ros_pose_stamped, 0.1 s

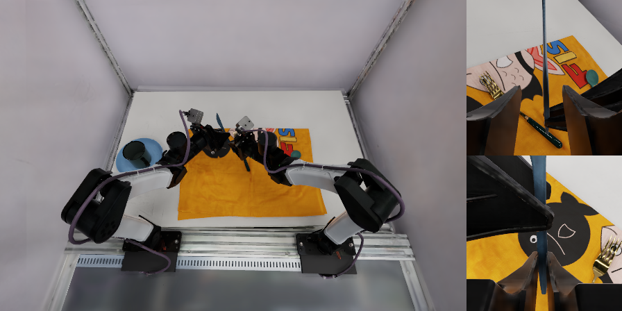R 333 32 157, 63 75 -22, 76 -64 0, 7. L 352 64 197, 76 -65 -3, -58 -69 43, 39. Camera -111 15 850, 49 1 -87, 2 -100 0
right_pose: {position: {x: 0.3326, y: 0.0321, z: 0.1566}, orientation: {x: -0.709, y: -0.328, z: -0.566, w: 0.265}}
right_gripper: {position: 0.0075}
left_pose: {position: {x: 0.3516, y: 0.0639, z: 0.1968}, orientation: {x: 0.713, y: -0.096, z: 0.582, w: 0.379}}
left_gripper: {position: 0.0395}

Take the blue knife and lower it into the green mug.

right_pose: {position: {x: 0.3335, y: 0.0318, z: 0.1545}, orientation: {x: -0.712, y: -0.327, z: -0.563, w: 0.263}}
right_gripper: {position: 0.0000}
left_pose: {position: {x: 0.3547, y: 0.0639, z: 0.2014}, orientation: {x: 0.708, y: -0.091, z: 0.589, w: 0.378}}
left_gripper: {position: 0.0401}
